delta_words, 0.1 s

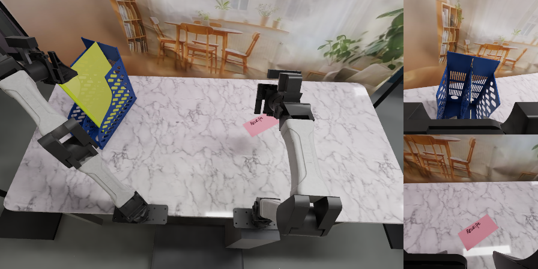R 248 659 482, 5 65 76, 100 0 -7, 74. L -456 588 576, 37 39 84, 93 -20 -32, 43. Camera 894, 1 87 49, 100 -1 0

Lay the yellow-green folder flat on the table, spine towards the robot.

R right 0 L right 3 down 8 away 6 tipnear 1 tipleft 1 close 1
